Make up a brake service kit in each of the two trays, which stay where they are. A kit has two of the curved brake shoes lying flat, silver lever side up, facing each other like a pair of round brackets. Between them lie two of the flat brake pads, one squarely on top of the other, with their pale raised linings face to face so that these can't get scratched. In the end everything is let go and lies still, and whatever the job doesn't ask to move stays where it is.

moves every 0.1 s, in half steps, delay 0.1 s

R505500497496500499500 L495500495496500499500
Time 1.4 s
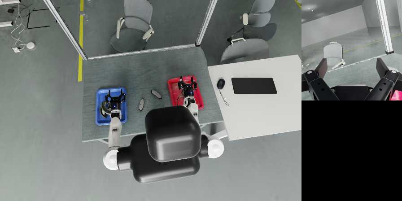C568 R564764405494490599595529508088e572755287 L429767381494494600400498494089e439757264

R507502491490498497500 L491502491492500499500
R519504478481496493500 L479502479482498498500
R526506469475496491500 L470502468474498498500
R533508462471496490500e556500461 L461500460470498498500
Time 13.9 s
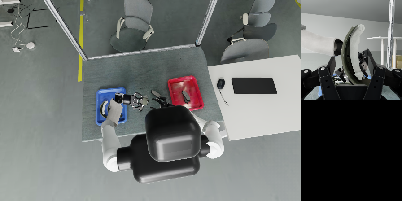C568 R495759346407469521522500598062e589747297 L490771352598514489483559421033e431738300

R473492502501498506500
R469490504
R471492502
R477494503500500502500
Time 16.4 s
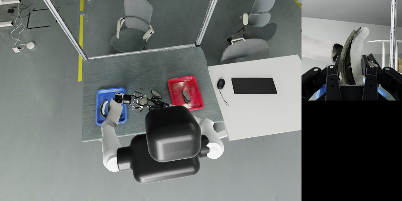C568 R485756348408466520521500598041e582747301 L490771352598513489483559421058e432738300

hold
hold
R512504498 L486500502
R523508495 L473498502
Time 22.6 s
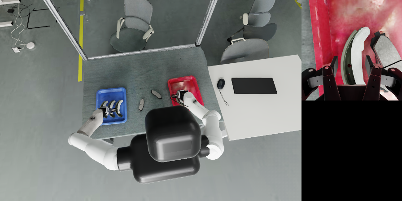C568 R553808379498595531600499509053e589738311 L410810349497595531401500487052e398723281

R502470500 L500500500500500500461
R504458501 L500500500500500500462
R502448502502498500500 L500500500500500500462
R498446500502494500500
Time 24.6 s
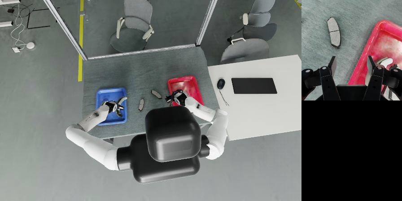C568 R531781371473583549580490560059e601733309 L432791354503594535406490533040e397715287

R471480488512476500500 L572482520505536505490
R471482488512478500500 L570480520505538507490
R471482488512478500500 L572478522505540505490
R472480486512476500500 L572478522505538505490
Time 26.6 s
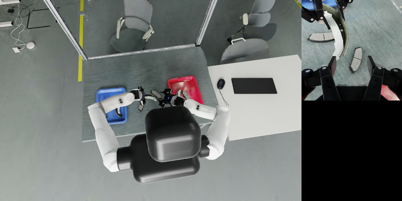C568 R512768363447570548539470587059e602728313 L485779367523592532487470595040e423712315

L517494506502508502490
L517494506502508502490
L517492506502508500490
L515492506502508500490
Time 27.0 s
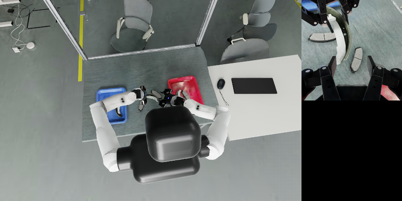C568 R512768363447570548539470587059e602728313 L488779368523592531494469595040e425711317

L509494505
L504496503
hold
L502496502
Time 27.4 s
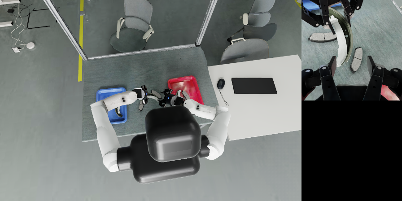C568 R512768363447570548539470587059e602728313 L489778369524592531496469595040e427711317

L502496502
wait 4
L514496504500508500490
L524494505502514502490
L523494507501512504490
L520496505502510502490
L518496504502510500490
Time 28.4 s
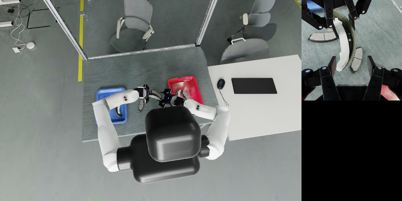C568 R512768363447570548539470587059e602728313 L493777370525592530504468595040e430709319

L512498504500508502490
L511498506502506502490
L514496504502506502490
L514498502500508502490e514478512
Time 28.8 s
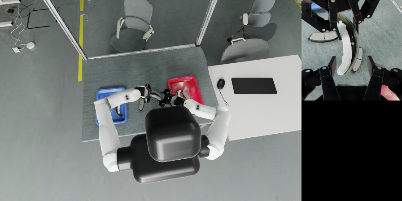C568 R512768363447570548539470587059e602728313 L496776370526592529510467594040e432708320

L508498503e511480510
L501494506
hold
hold
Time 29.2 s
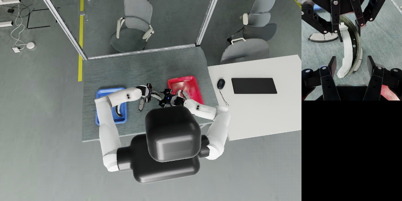C568 R512768363447570548539470587059e602729313 L497776371526592528513468594040e434706322

hold
R497504504502498502500
R493508507
R488518513
R484522514
R484518512
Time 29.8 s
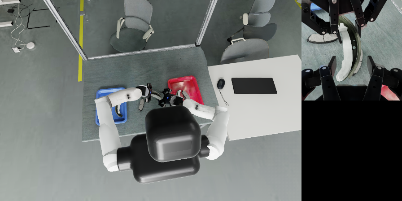C568 R510771364446569548538470587059e600729313 L497776371526592528513468594040e434706322

R488514511
R488512511
R491512509
R491510507
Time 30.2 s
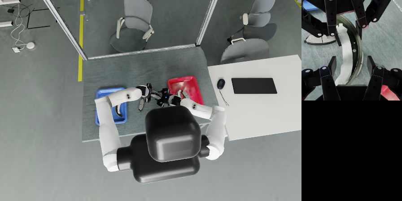C568 R507774366446569547538470587059e597731314 L497776371526592528513468594040e434706322

R493508507
R493508507
R493508507
R495506503500500500460
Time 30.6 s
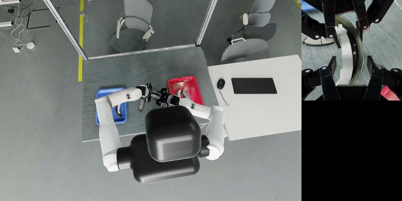C568 R506776368446569547539470587059e595731315 L497776371526592528513468594040e434706322

R500502502500500500460
R502500502500500500460
R502502502500500500461
R502502502500500500461
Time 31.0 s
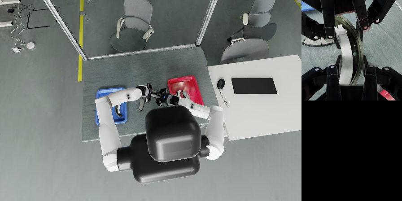C568 R505776368446569547538470587039e595731315 L497776371526592528513468594040e434706322

R502500500500500498461
R502500500
hold
hold
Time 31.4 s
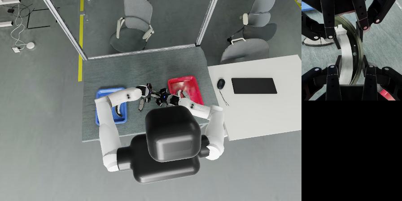C568 R506776368446569547538470587039e595731315 L497776371526592528513468594040e434706322

hold
L500500500500500500521
L500500500500500500521
L500502500500500500518
hold
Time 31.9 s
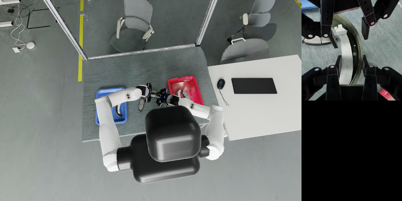C568 R506777368446570547538470588039e595731315 L497776371526592528513467594056e434706322

hold
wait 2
L495488495
L491476491
L478460487502504502500
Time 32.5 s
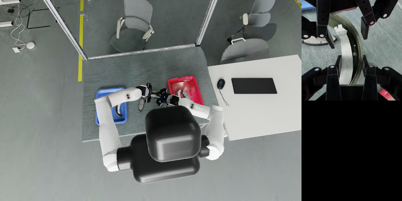C568 R506776368446570547538470587039e595731315 L497775370526592528513468594058e433706322

L468452483502508502500
R510502501500504502490 L450472483499518506500
R520504503498508502490 L438496483499526510500e459456492
R544514504494516501490 L430516482498528512500e465456493
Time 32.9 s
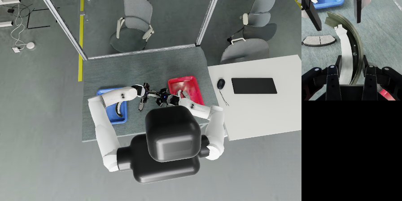C568 R506776368446569548540470587039e595731314 L490769366526593525524469592058e425700320

R560518506492522503490 L427518486500532512500
R546516502494516501490 L453514491499520508500
R548514503494516501490 L457516490497516508500
R562516504492522503490 L451520489499524508500e490466499
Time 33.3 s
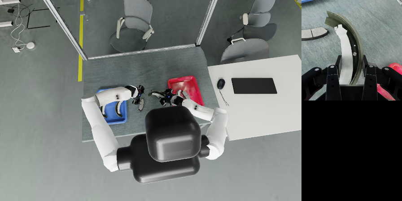C568 R515778370451570552551474582039e600732311 L479773363524595519543472586058e420694319

R562518504494522501490 L451518491499520508500e494458501
R560518502494522501490 L450510497501520510500
R566518505492524503490 L447516491501526510500
R560518504492520501490 L451518489499520508500
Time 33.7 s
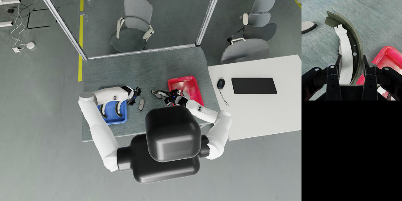C568 R527780371458572556564479574039e605732307 L469777361522597514559475577058e419689318

R560518504492520501490 L451518489499520508500e502470502
R568518505492524503490 L445520488499524510500e505464505
R560516504494520503490 L452510495501522510500
R560518502492520501490 L454514494499522508500
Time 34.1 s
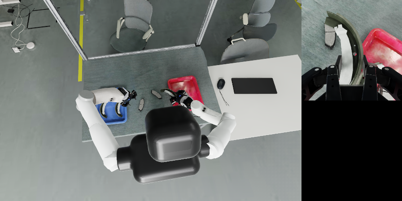C568 R539783373465574558575484564039e610732302 L459781358518598510572480566058e418685318

R570520506490526503490 L447520489499524510500
R562518504492522501490e513504476 L453518490499518508500e511478506
R560518502494520501490e513504476 L453518490499520508500e517476508
R566520501492524503490 L447516493500528512500
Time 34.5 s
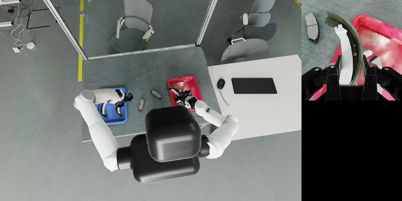C568 R551786374473576559584489553039e613731299 L450785355514599506583485554058e418683318

R560518502492522501490 L455514492499522508500
R560516504492520501490 L457518490497520508500
R568518505492524503490 L447522489499524510500
R562516504494522501490 L455520488499520508500
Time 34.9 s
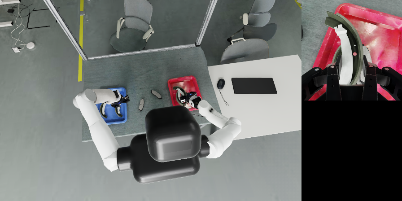C568 R563788375480578559592493539039e615731296 L440789354508600503592491538058e419682319

R560516502492520501490 L456520486497520508500
R562516504492522503490 L451522487499524508500
R562514504494522501490 L455520488499520508500
R548514503494518501490 L467524489497512506500
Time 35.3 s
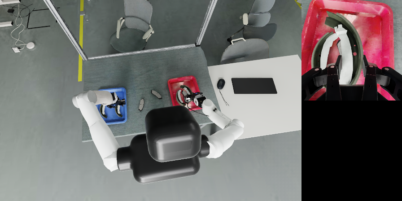C568 R575791377488581557597497525039e617730294 L431793351503600501597497522058e418684318

R540512501494514501490 L477526493499510504500
R534510501496510501490 L485524492500508502500
R528508500496510501490 L489520494500506502500
R522508499496508499490 L488516496
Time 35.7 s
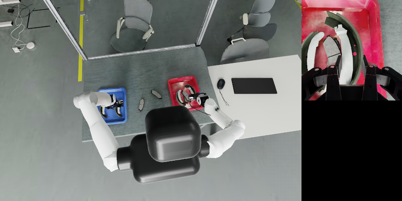C568 R582793377492583556599499516039e618730293 L427797350501600501599499515058e418687318

R516506500 L492512497498502502500e489516492
R514504500498504500490 L494510497e489516492
R514504500498506502490 L498514498
R516504500498506502490 L498516500500502500500
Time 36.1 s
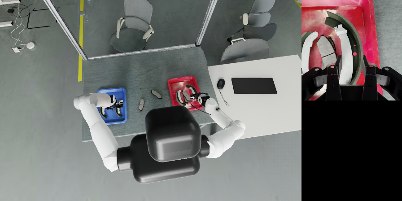C568 R585794378494583555599499513039e618730293 L426799350499600500599501513058e417690317

R516506498 L500516500
R510504499 L500510498
R506502499
hold
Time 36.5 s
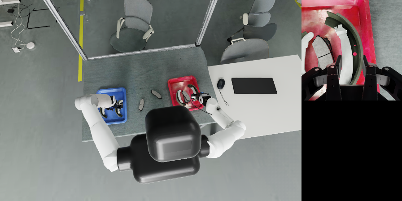C568 R587794378495583555599500510039e618730292 L425802350499600500599501513058e417692317

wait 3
R502510498 L500514500
R500520498 L500530500
R496538499 L502528498
R494554497 L503516496
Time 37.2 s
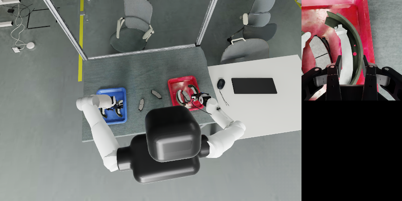C568 R588796378495583555600499510039e617731293 L425805350499600500599501513058e418695317

R493556495 L502508498
R493550495 L502508500
R494534497 L502512500
R494522497 L502516500
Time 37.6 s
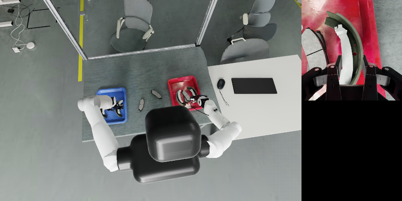C568 R588806378495584555600499510039e614734293 L425808350499600500599501513058e419697317

R496510499500500500514 L502516498
R494504499500500500511 L502514498
R496502499500500500509 L502508498500500500460
R496504497 L502502498500500500460
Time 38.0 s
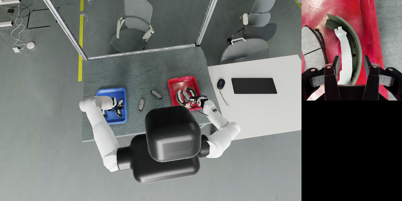C568 R588808378495584555600499510048e613735293 L425810350499600500599501513053e420700317

R496504497 L502500500500500500460
R496504497 L500500498500500500462
L500500498500500500462
L500500498500500500462
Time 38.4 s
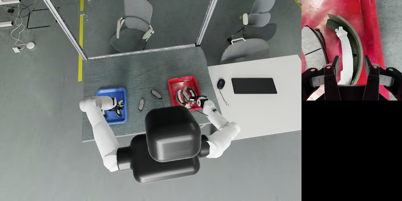C568 R587808378495584555600500510049e612735293 L425811350499600500599501513040e420700317

R500488498 L500496498
R500476500 L500492498
R500452500498498500500 L500482502
R496434497498496500500 L497474504
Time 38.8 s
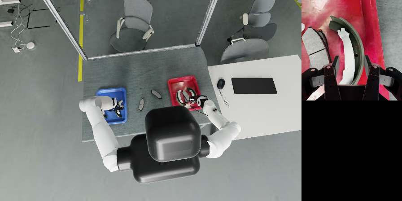C568 R586805378495584554599500510049e614734293 L426810349499600500599501512040e419699317

R484438500496488497500 L497464506
R470456496494480497500 L495458503
R458476494492474497500 L497458506
R459490492492474497500 L497464506
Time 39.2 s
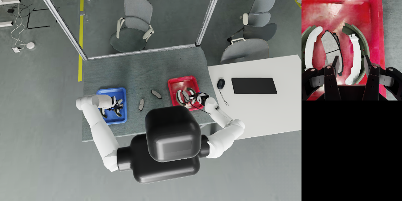C568 R581795376490586549598499521049e617730295 L426803349499600500599501512040e418693317

R464494495494480497500 L497470504
R472494496494484497500 L496478501
R474496496496486499500 L496484501
R478496497496488499500 L498486502
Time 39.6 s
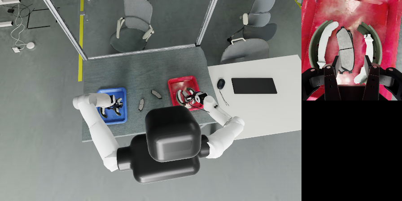C568 R575794375485589543594499534049e617728298 L426798350499600500599501512040e416688317

R480498495496490499500 L498488502
R482498498498490500500 L498490502e489496494
R488500498498494500500 L498492500e491498495
R488498498498494498500 L500494500
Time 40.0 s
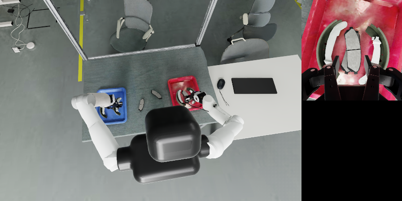C568 R571794374483590540591499541049e616728299 L425796350499600500599501512040e415687317

R486498498498492498500 L500492500
R486498498498494500500 L498492502
R494500499 L498494502
hold
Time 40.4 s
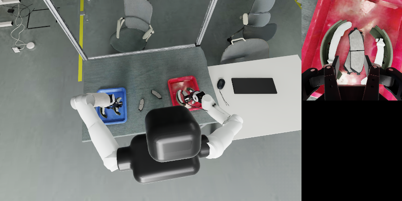C568 R569794374482590539590499544049e615728300 L426795350499600500599501512040e415686316

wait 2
R502510502 L498500500500470500490
R507518505 L498500500500442500490
R511532510 L500500500500418498490
R514544512 L500500502500404498490
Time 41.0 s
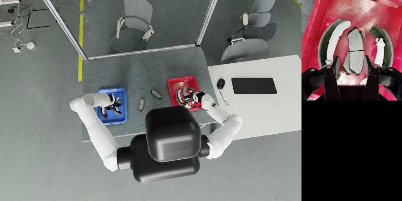C568 R570796374482591538590499544049e615728300 L425795349499600500594501533040e414687315

R509536507 L498502500500400498490
R504522503 L498504500500398500490
R500518502 L496504497500398500490e493514493
R500520500 L499504496500400500490e498506498
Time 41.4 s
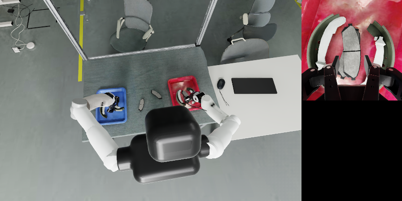C568 R572803376482591538590499544049e612731301 L426795349500600500539500592040e409693311

R498516498 L494500503500396502490
R500510498 L497500504500396500490
R500510498 L496502499500398500490
R500510500 L498502498500398500490
